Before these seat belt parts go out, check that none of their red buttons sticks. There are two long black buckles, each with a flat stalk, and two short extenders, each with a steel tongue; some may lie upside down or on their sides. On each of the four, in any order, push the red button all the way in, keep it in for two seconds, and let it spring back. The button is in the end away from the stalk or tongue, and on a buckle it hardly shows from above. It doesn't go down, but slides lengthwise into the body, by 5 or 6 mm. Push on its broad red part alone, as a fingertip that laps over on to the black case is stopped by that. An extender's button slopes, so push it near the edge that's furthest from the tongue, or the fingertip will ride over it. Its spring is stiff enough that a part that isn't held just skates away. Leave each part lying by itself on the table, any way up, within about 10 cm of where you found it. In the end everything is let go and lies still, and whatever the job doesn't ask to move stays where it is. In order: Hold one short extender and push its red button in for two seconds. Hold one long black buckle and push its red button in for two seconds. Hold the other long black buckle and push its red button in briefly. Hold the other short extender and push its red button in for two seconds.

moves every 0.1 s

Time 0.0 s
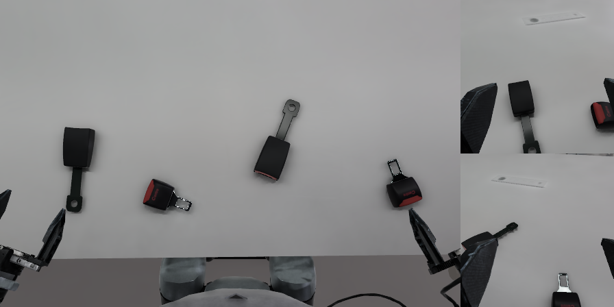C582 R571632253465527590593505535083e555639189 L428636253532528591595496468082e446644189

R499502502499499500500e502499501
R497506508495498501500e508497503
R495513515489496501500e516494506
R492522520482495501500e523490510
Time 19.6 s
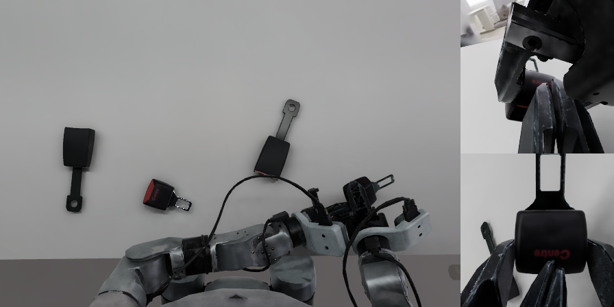C582 R554667255506570571538564433052e549633177 L555661250593510534530528409000e466649227

L496507506500498502500
L496507506500497503500
L496507506500497503500
L496506506500497503500
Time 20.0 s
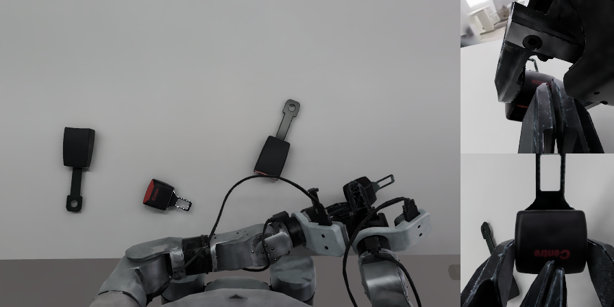C582 R554667255506570571538564433052e549633177 L555661250593510534530528409000e466649227

L496507506500497503500
L497506505500498503500
L496506506500498502500
L496506506500498502500
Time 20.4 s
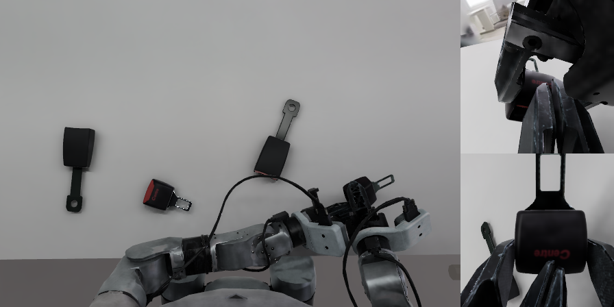C582 R554667255506570571538564433052e549633177 L555661250593510534530528409000e466649227

L496506506500497502500
L496507506500497503500
L496507506500497503500
L496507506500497503500
L496507506500497503500
L496506505500497503500
L496506505499498502500
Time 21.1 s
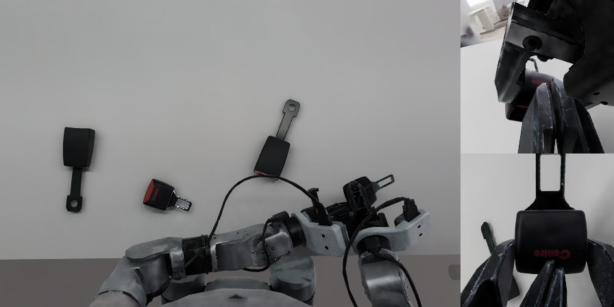C582 R554667255506570571538564433052e549633177 L555661250593510534530528409000e466649227

L496507505499498502500
L496507506500498502500
L496507506500497503500
L497507505500497503500
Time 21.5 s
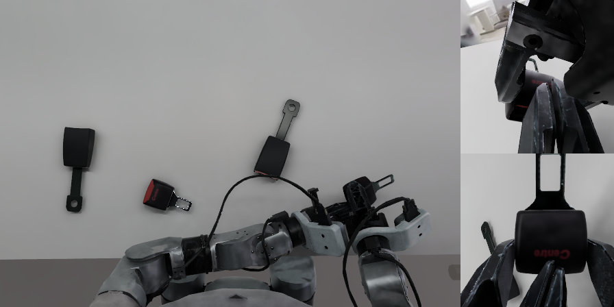C582 R554667255506570571538564433052e549633177 L555661250594510534530528409000e466649227

L497506505500497503500
L496506505500498502500
L496507505499498502500
L496507505500498502500
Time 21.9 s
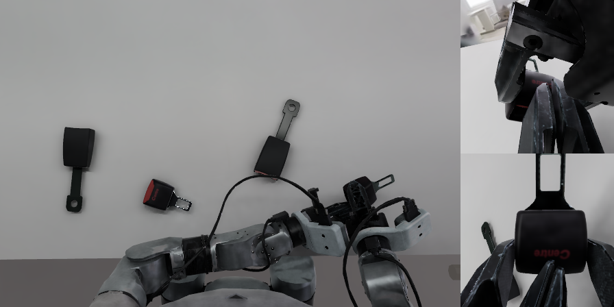C582 R554667255506570571538564433052e549633177 L555661251593510534530528409000e466649227

L497506505500498503500
L497506505500498503500
L491507502500498503500
L486507499500498503500
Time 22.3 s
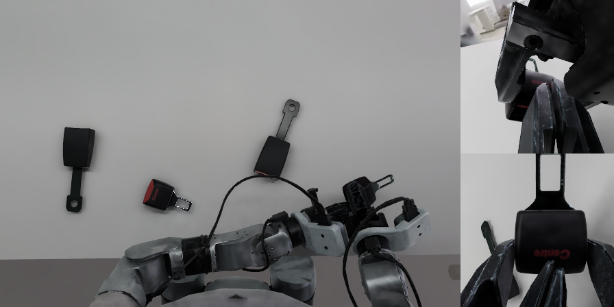C582 R554667255505570571539564434052e549633177 L555661250593510534530528409000e465649227

L485505497
L487505496
R502500501 L491505496
R502500501 L493504496
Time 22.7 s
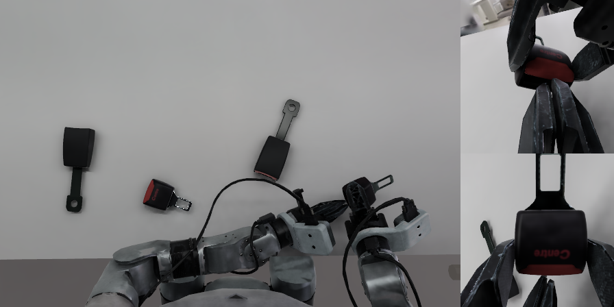C582 R554667255505571570538564433052e549633177 L548665251591516538533530410000e461650226

L498496492500502497500
L500492490500503496500
L500493490500503496500
L500493490500503496500
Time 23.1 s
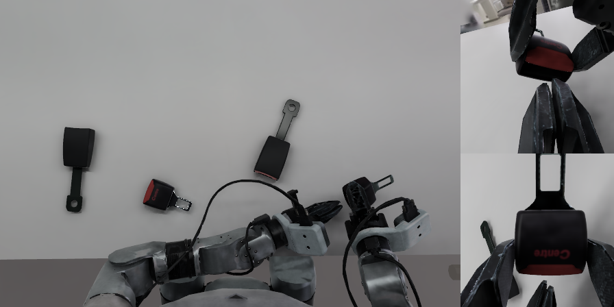C582 R554667255505571571538564433052e549633177 L546666251591516539533530410000e459650225

L500493490500503496500
L501492490501503496500
L503492491501503496500
L504492492500503497500
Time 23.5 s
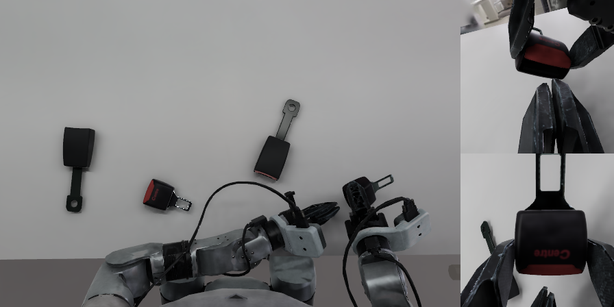C582 R554667255505571571538564433052e549633177 L545666250591515539533530410000e458650225

L504492492500503497500
L504493492500503497500
L504493493500502497500
L504494494500502497500
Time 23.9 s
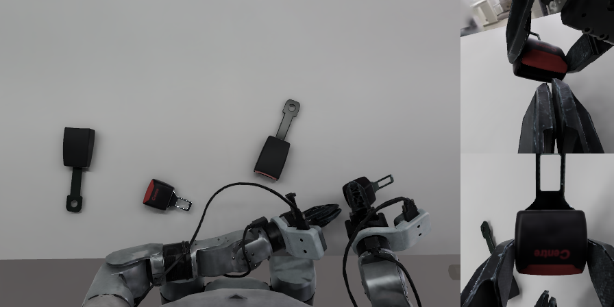C582 R554667255505571571538564433052e549633177 L546665249592514538532529410000e458650224

L503496496
L502497497
hold
hold
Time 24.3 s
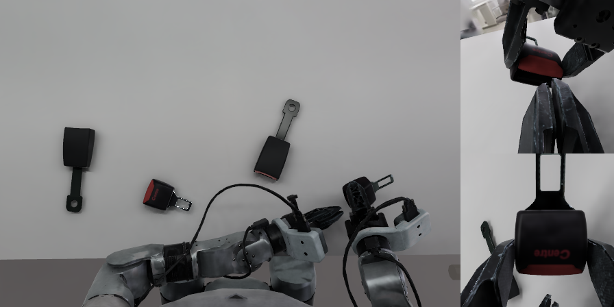C582 R554667255505571571538564433052e549633177 L547664248592513537532529410000e458650224

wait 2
L503500503
L506500506
L508501508
L508502509
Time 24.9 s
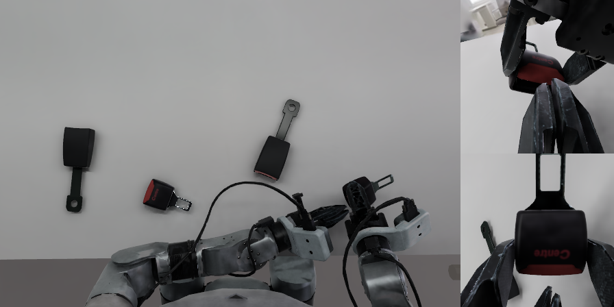C582 R554667255505571571538564433052e549633177 L549664249593512536531529410000e460650225

L505502507
L504502507
L504502507
L505501507
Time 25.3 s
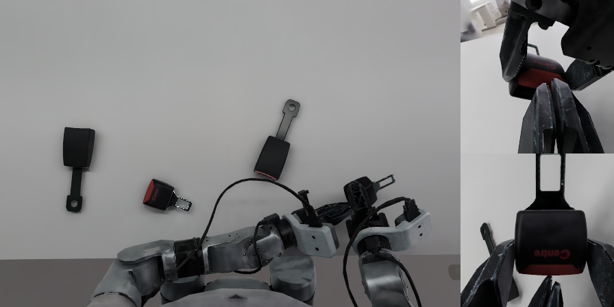C582 R554667255506570571538564433052e549633177 L551664250593512536531529410000e462650226

R498500500 L504502507
R497500499 L504502508
R497500499 L504502508
R497500499 L503502508
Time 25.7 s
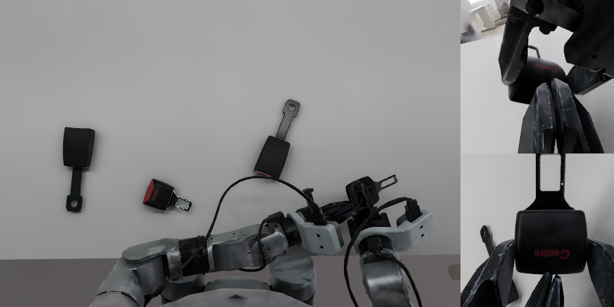C582 R556667255508570571538564433052e549633177 L553663251593511535531529409000e464650226

R496500499 L501503508
R495500500 L500503508
R495500500 L499503507
R494500500 L499503508500498502500
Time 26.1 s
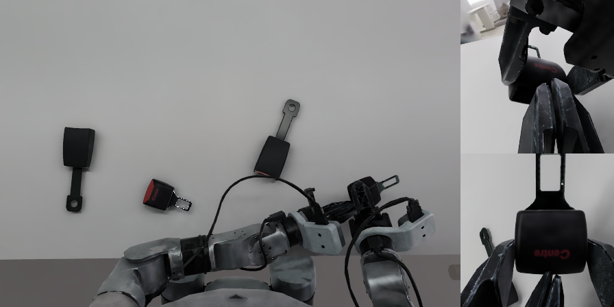C582 R556667255509570571538563432052e549633177 L554663251593511535530528409000e465649226

R494500500 L499503507500498502500
R494500499 L499503508500498502500
R494500499 L499503507500498502500
R494500500 L499503507500498502500
R494500500 L499503507500498502500
R494500499 L498503508500497502500
R494500500 L499503507500497502500
R494500500 L499502507500498502500
R494500499 L498503507
R494500499 L498503507
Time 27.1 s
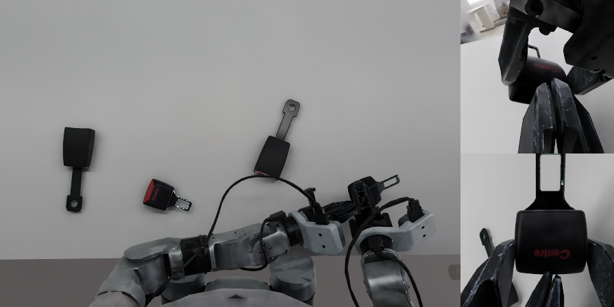C582 R556667255509570571538563432052e549633177 L554663251593511535530529409000e465649227

R494500499 L498503507
R494500500 L498503508
R494500500 L498503508
R494500500 L498503507
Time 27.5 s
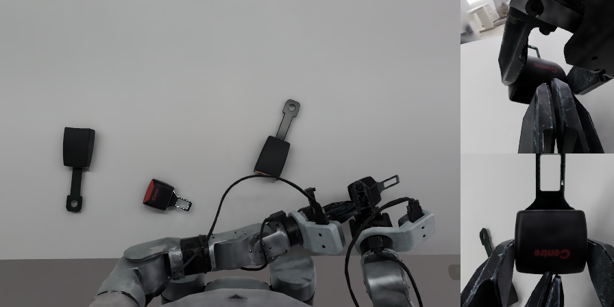C582 R556667255509570571538563432052e549633177 L554663251593511534530528409000e465649227

R494500500 L498503507500497502500
R494500500 L498503508500497502500
R494500500 L498503508500497502500
R494500499 L498503507
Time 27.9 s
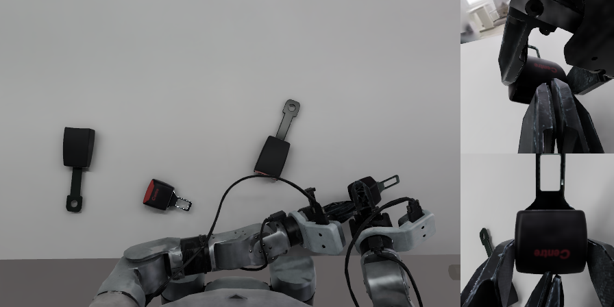C582 R556667255509570571538563432052e549633177 L554663251593512534530529409000e465649227

R494500500 L498503507
R494500500 L498503507
R494500499 L498503507
R494500499 L498503507
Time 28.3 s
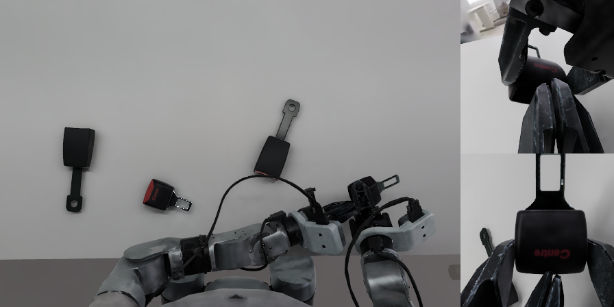C582 R556667255509570571538563432052e549633177 L554663251593512535530529409000e465649227

R494500499 L498503507
R494500499 L498503507
R494500499 L498503507
R494500499 L498503507
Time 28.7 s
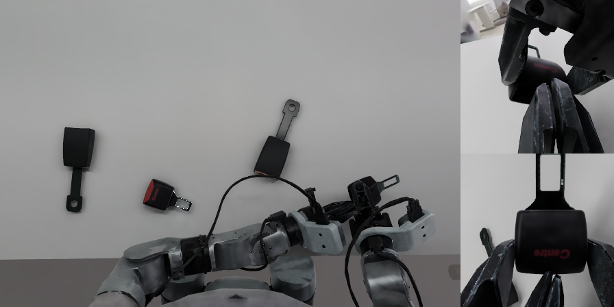C582 R556667255509570571538563432052e549633177 L554663251593512535530529409000e465649227

R494500499 L498503507
R494501499 L498503507
R494500499 L498503507
R494500499 L498503507
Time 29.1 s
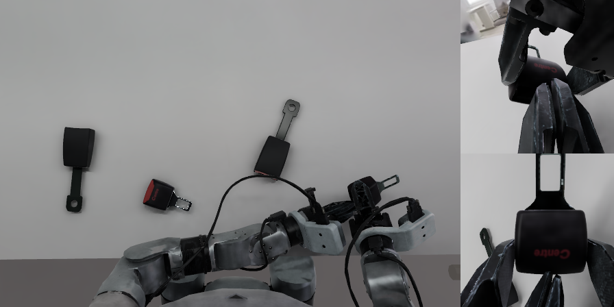C582 R556667255509570571538563432052e549633177 L554663251593512535530529409000e465649227

R494500499 L498503507
R494501499 L494503505
R494501499 L489504502
R495500499 L486504500
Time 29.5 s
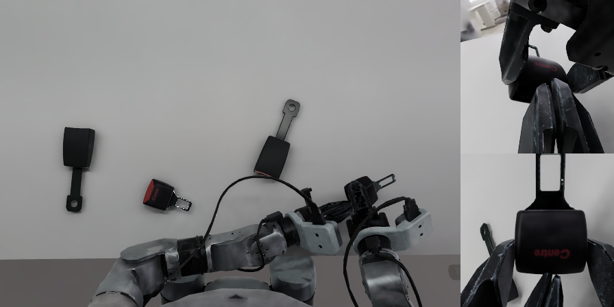C582 R554667255506570571539563433052e549633177 L552664251593513536531528409000e463650226

L485503498
L486501498
L486501497
R507502501498495496490 L486500497
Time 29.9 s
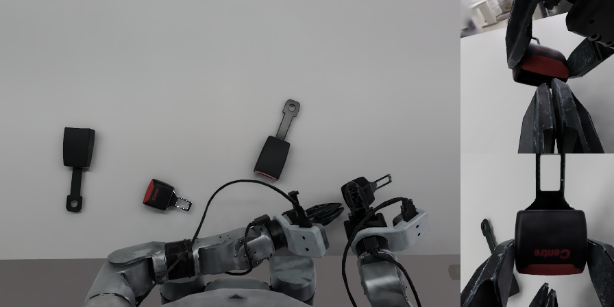C582 R553667255504571570540563434052e551633177 L546665250592514537532529410000e458649225

R512503501496488493490 L486499498
R515504501495483491490 L486498498
R515504501495483491490 L486498498
R515504501496483491490 L485497499
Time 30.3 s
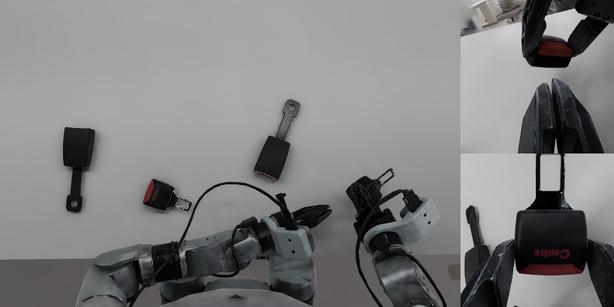C582 R557669255497575566559554441052e560629180 L541665249592514537532529410000e453649224

R516504502496483491490 L486496499
R517504502495483491490 L487494500
R518503502495483491490 L488492500
R519503502496484490490 L491489501
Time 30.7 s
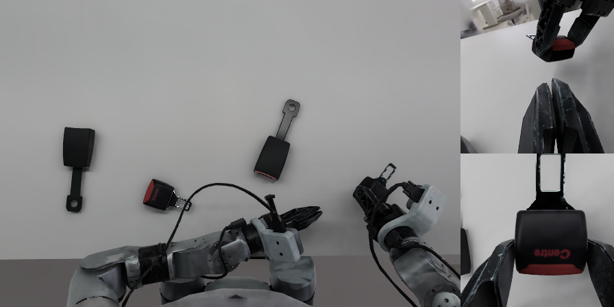C582 R561671255490580559577544453052e569623184 L537663248592513536531529410000e449647224

R519503502496484490490e514492515 L494487501
R520503503496483489490e513493516 L497486502
R521502503496483489490 L498486502
R522503503496483489490 L498492503
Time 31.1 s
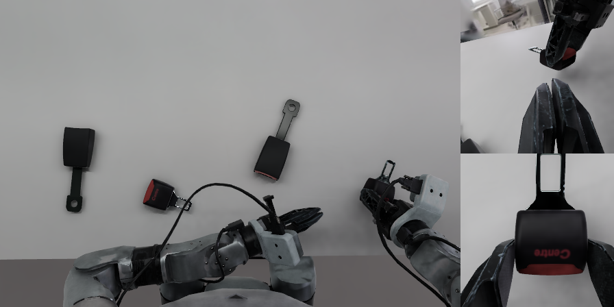C582 R564672254486584552588534468052e574620189 L536658248592512536532529410000e447647224

R522502503496484489490 L498498503
R522503503496483489490 L498501503
R521504502496483489490 L498501503
R521503504496483489490 L498501503
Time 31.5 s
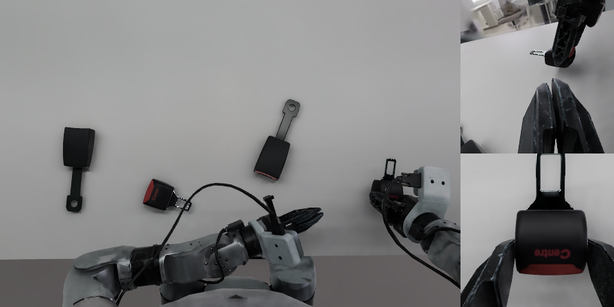C582 R569674254484589543597522491052e578615195 L536657248592512536532529410000e447647224

R521503504496483488490 L498502503
R522502504496483488490 L499501502
R522502503496484488490 L499501502
R523502505497484488490
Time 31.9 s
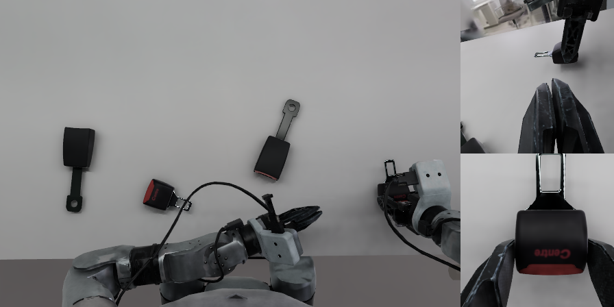C582 R573675254485593533599511512052e581611201 L536657249592513537532529410000e447647224

R523502506498483489490
R521504506498485490490
R520506506499487490490
R515505506500493493490
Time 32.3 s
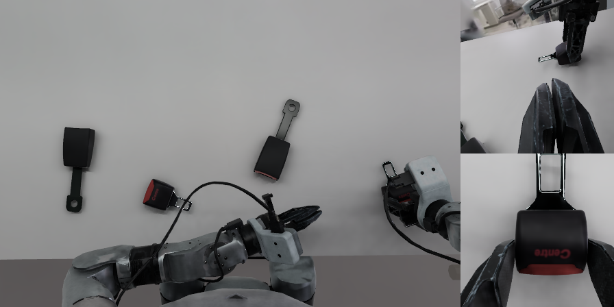C582 R577678254487596526596505529052e582609205 L536657249592513537532529410000e447647224

R514504506501497494490
R511501508502500496490
R510501506502501497490
R509501504501502498514
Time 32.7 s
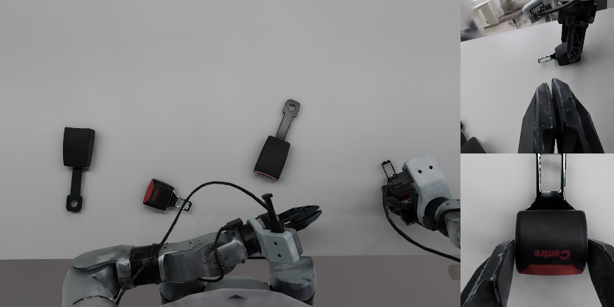C582 R578679255487596526594503534052e582610207 L536657249592513537532529410000e447647224

R509501504501502497513
R509495503501502497529
R500500500500500500520
R500500500500500500511
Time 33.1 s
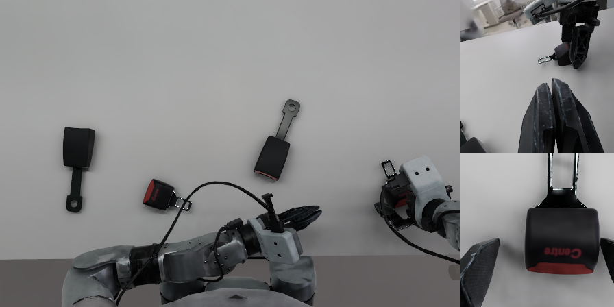C582 R576679254486596525594505535080e582610206 L536657249592513537532529410000e447647224

hold
R502500502
R503500502
R503500502
R503494501
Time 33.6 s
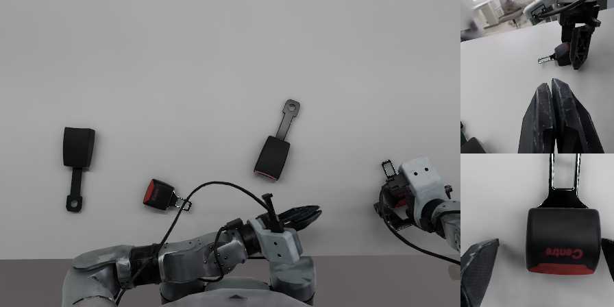C582 R576679253486596525593504535081e582610206 L536657249592513537532529410000e447647224

R503489501
R504483501
R507479507502502498500
R507477511504501498500
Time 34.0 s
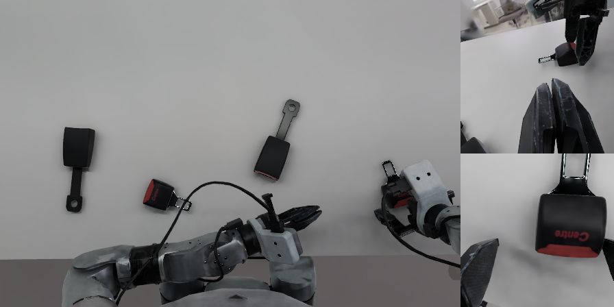C582 R575676251484596522593508535081e582606205 L536657249592513537532529410000e447647224

R507478511504501498500
R508478511504501498500
R507477511504501498500
R507477512504501498500
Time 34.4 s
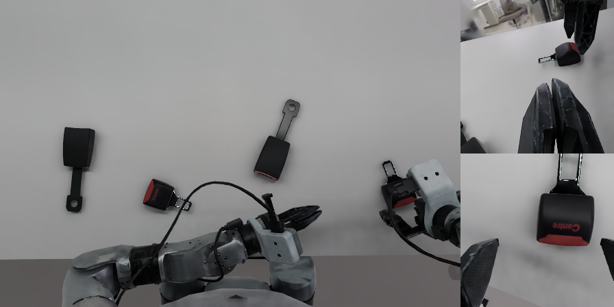C582 R575671250484596522593507535081e582602204 L536657249592513537532529410000e447647224

R506477512504501498500
R506482512504501498500
R506488511504501498500
R507492511504502498500
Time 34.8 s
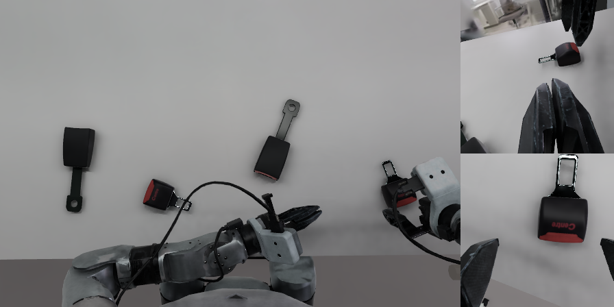C582 R575667251484596522593507536081e582600204 L536657249592513537532529410000e447647224

R507493510503502498500
R507494510503502498500
R508494510503501497500
R507495507503501498500
